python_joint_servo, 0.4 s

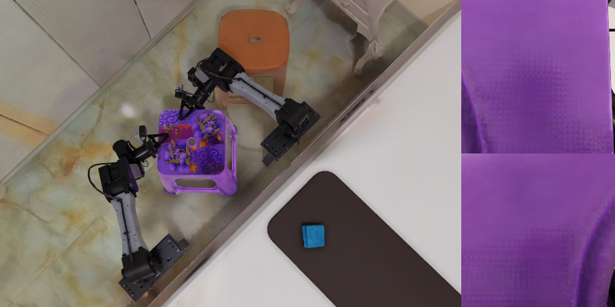R joints 4 198 129 -41 -78 -19, 360 -115 410, -15 97 -19, 0 -20 -98, 97. L joints -21 202 117 57 80 -62, 346 0 416, -22 -97 -8, -1 -8 100, 98. Camera -46 16 1747, 12 -12 -99, -70 -71 0
right.servo_j([0.078, 3.464, 2.255, -0.721, -1.359, -0.333])
right.gripper.move(0.097)
left.servo_j([-0.367, 3.530, 2.041, 0.992, 1.405, -1.085])
left.gripper.move(0.098)

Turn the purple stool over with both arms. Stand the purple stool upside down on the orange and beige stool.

right.servo_j([0.087, 3.433, 2.246, -0.711, -1.364, -0.324])
right.gripper.move(0.040)
left.servo_j([-0.361, 3.543, 2.055, 1.027, 1.388, -1.138])
left.gripper.move(0.037)
